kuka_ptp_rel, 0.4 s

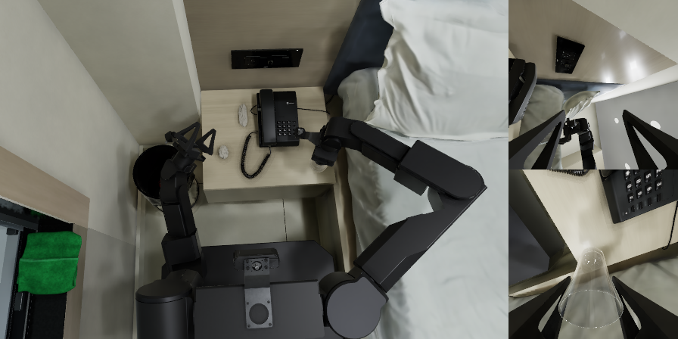R joints -103 49 114 -98 -91 21 73, 427 -243 504, 0 1 -100, 92 -39 -1, 61. L joints 17 2 8 102 116 21 -41, 500 118 561, 67 -61 42, -13 46 88, 85. Camera 50 38 1548, 31 -6 -95, -6 -100 4

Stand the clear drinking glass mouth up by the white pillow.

R: PTP_REL {A1 0.05, A2 -0.04, A3 0.12, A4 0.09, A5 0.06, A6 0.04, A7 -0.19}
R: GRIP(50.4)
L: GRIP(86.0)
